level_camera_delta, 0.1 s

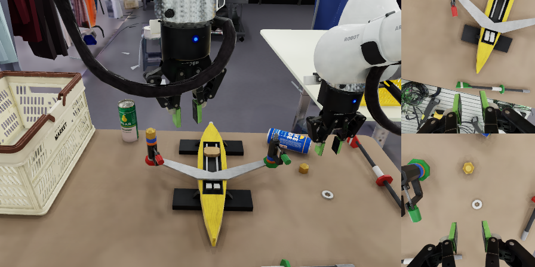R 316 442 597, 1 100 -1, 98 -1 18, 41. L -21 277 465, 0 100 0, 93 0 38, 31. Camera 585, 1 56 83, 100 -2 0

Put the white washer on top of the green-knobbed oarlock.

R509525495501500501499 L500500500500500500501
